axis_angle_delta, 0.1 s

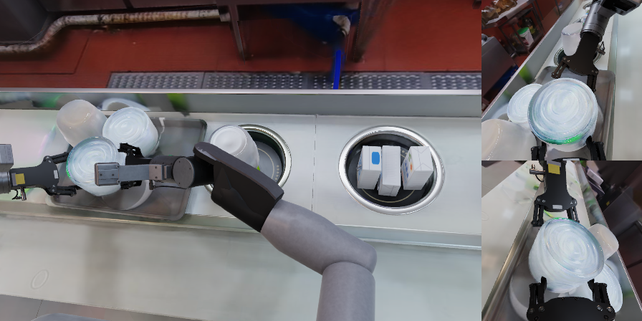R 474 260 219, 24 88 -41, 87 0 50, 65. L 452 366 220, 43 -68 -60, -90 -34 -26, 65. Camera 103 -189 961, 46 19 -87, 10 -98 -16

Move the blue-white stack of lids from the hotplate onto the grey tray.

right position: -0.6 1.6 -0.5; rotation: 0.40 0.10 0.91 1.0; gripper: 6.4
left position: 0.0 0.4 -0.5; rotation: -0.34 -0.09 -0.93 1.2; gripper: 6.4
